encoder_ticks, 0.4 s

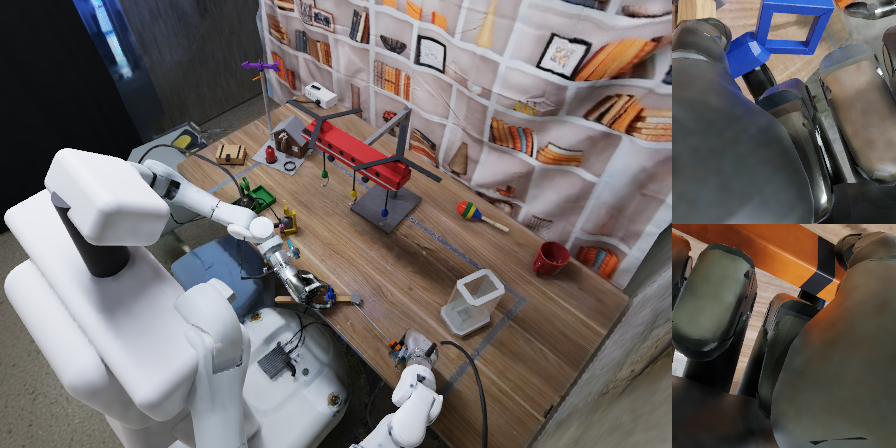R joints -102 -49 34 -110 -16 20 37, 354 -371 68, -10 30 -95, -99 3 12, 14, tips -39 -149 239, -39 -172 240, -18 -139 143, 9 -133 147, 29 -139 138. L joints 25 47 81 -101 153 14 33, 349 -124 38, 70 -67 -26, -69 -72 0, 13, tips -11 163 229, -13 184 229, 1 151 133, 23 148 131, 42 154 122. Camera -56 -562 1185, 42 43 -80, 72 -70 0
892,1494,2440,795,1862,2280,2474,14,-39,-149,239,-39,-172,240,-18,-139,143,9,-133,147,29,-139,138,2330,2582,2969,898,3792,2209,2429,13,-11,163,229,-13,184,229,1,151,133,23,148,131,42,154,122

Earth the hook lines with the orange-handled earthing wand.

973,1430,2397,742,2057,2073,2620,0,-39,-149,239,-39,-172,240,-18,-139,143,9,-133,147,29,-139,138,2330,2582,2969,898,3792,2209,2429,0,-11,163,229,-13,184,229,1,151,133,23,148,131,42,154,122
